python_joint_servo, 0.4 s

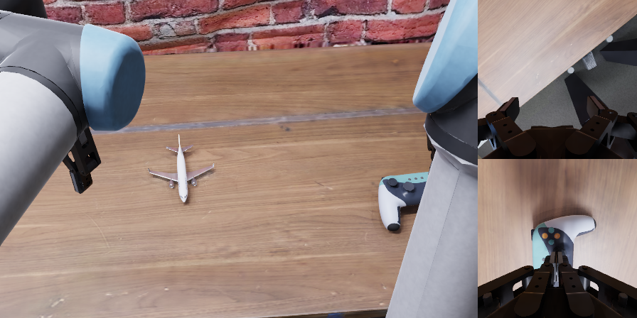R joints -205 -75 117 -132 -90 61, 510 -343 86, 0 0 -100, -100 -7 0, 1. L joints -203 -116 115 -90 -91 17, 335 252 322, 0 -1 -100, -63 -78 1, 85. Camera -193 76 845, 71 -7 -70, -9 -100 0
right.servo_j([-3.586, -1.316, 2.040, -2.298, -1.573, 1.058])
right.gripper.move(0.001)
left.servo_j([-3.541, -2.021, 2.007, -1.563, -1.582, 0.289])
left.gripper.move(0.085)

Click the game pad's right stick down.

right.servo_j([-3.590, -1.310, 2.045, -2.303, -1.575, 1.055])
right.gripper.move(0.000)
